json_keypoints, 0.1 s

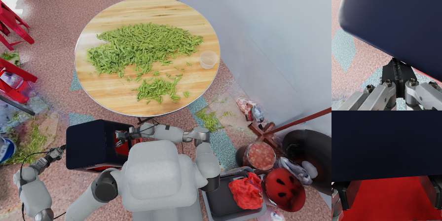R 289 347 663, -5 92 -39, 100 5 -1, 70. L 272 620 722, 66 -29 -69, -69 -60 -40, 0. Camera -6 -40 1935, 36 -2 -93, -9 -100 -1
{"right": {"points": [295.5, 236.3, 709.8, 244.3, 344.4, 663.7, 334.4, 349.0, 662.7]}, "left": {"points": [192.7, 654.8, 804.4, 265.2, 613.6, 717.5, 279.0, 625.7, 725.6]}}

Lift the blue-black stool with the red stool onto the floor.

{"right": {"points": [295.8, 236.3, 709.8, 244.9, 344.4, 663.6, 334.5, 349.0, 662.7]}, "left": {"points": [195.3, 654.1, 805.7, 268.2, 612.6, 719.3, 282.0, 624.5, 727.5]}}
